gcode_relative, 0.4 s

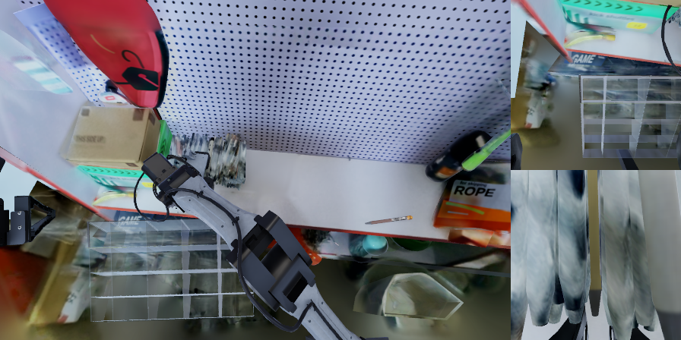R 435 110 28, 50 -8 -86, -15 -99 1, 18. L 266 358 297, 45 -1 -89, 0 -100 1, 98. Camera 108 -30 706, 48 -2 -88, -5 -100 0

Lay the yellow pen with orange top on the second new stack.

T1 G91 G1 X-1.5 Y1.3 Z-0.8 A0.0 B0.0 C0.0 S0.0
